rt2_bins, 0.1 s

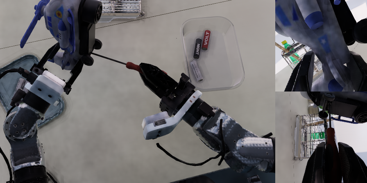R 312 -14 158, 81 58 0, 7 -9 99, 18. L 388 106 146, 69 -71 16, -60 -68 -43, 40. Camera 87 50 700, 33 -7 -94, -22 -98 0

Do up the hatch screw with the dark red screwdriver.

0 128 128 128 136 141 129 255 128 128 128 128 129 128 255
